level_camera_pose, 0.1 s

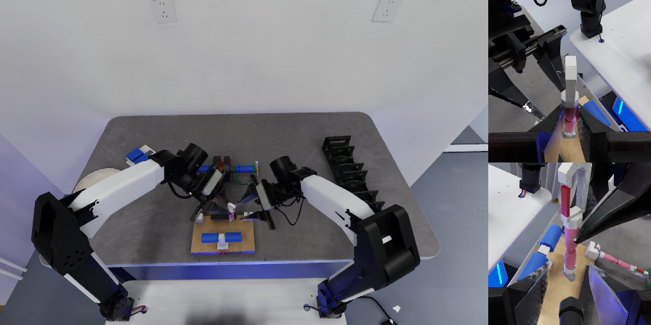R -11 646 352, -85 50 -17, -31 -22 92, 38. L -44 619 342, 74 61 -27, -46 17 -87, 12. Camera 815, 0 76 64, 100 0 0
R497662338415550483469478592038 L489655336574561473454517413012

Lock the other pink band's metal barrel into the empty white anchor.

R495663338416551483469479593039 L489655336574561473454517413000
